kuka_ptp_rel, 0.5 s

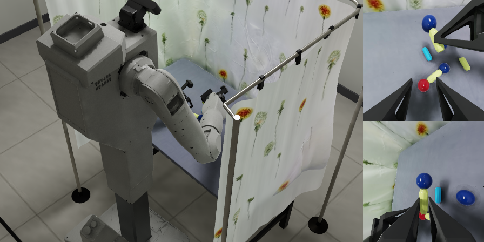R joints -17 -19 41 72 -79 -32 -10, 603 16 93, 43 62 -65, 5 -74 -67, 18. L joints 17 37 -57 -87 58 25 -15, 534 84 71, 53 -38 -76, -41 -90 15, 51. Torso joints -127. Base. Head 0 57. Camera -999 -1181 1989, 53 45 -72, 65 -76 0

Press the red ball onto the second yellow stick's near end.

R: PTP_REL {A1 -2.49, A2 2.57, A3 1.35, A4 -4.70, A5 0.05, A6 -1.68, A7 2.69}
R: GRIP(3.5)
L: PTP_REL {A1 -0.07, A2 0.00, A3 0.00, A4 -0.09, A5 -0.16, A6 0.00, A7 0.06}
L: GRIP(51.8)
